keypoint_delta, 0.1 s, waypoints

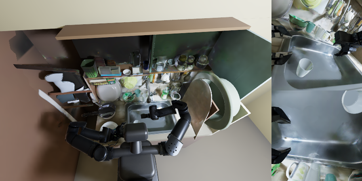R 173 1152 576, 6 83 55, -13 -54 83, 62. L -127 1106 420, 48 42 77, 30 75 -59, 35. Camera 1343, -1 78 63, 100 1 0

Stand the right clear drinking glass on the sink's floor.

R500499500501500499501501500 L474460500489503505496508499
